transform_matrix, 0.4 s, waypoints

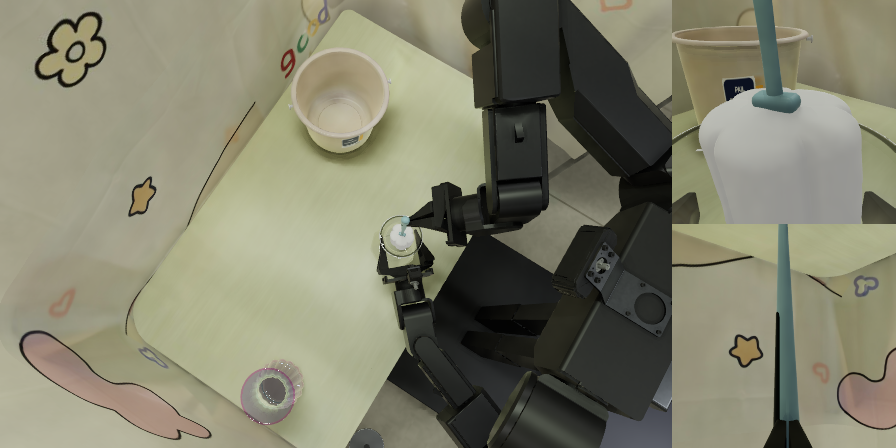R 301 18 337, 67 48 -57, -59 81 -1, 1. L 297 9 145, 68 -73 0, -73 -68 0, 71. Camera 320 226 1167, 10 -16 -98, -84 -54 0
right matrix: -0.459 -0.588 0.667 0.301 -0.343 0.809 0.477 0.018 -0.820 -0.010 -0.573 0.337; gripper: 0.001
left matrix: 0.001 -0.734 0.679 0.297 0.003 -0.679 -0.734 0.009 1.000 0.003 0.001 0.145; gripper: 0.071

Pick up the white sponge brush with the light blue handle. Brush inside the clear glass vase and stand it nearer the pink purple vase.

right matrix: -0.436 -0.610 0.662 0.301 -0.334 0.792 0.511 0.018 -0.836 0.002 -0.549 0.427; gripper: 0.000
left matrix: 0.005 -0.734 0.680 0.296 0.002 -0.680 -0.734 0.010 1.000 0.005 -0.002 0.145; gripper: 0.030
